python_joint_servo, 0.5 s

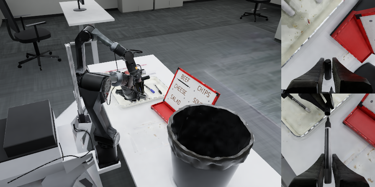R joints 45 74 -40 4 27 -6, 208 -63 142, 34 39 -85, 75 -66 0, 13. L joints -27 96 -57 -37 35 -55, 298 44 109, 17 -48 -86, 71 -54 44, 14. Camera -132 -993 840, 32 77 -55, 92 -38 -1
right.servo_j([0.793, 1.286, -0.692, 0.069, 0.465, -0.098])
right.gripper.move(0.013)
left.servo_j([-0.471, 1.674, -0.999, -0.646, 0.614, -0.961])
left.gripper.move(0.014)

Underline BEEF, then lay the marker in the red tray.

right.servo_j([0.793, 1.286, -0.692, 0.069, 0.468, -0.098])
right.gripper.move(0.000)
left.servo_j([-0.512, 1.638, -0.991, -0.619, 0.613, -1.022])
left.gripper.move(0.000)
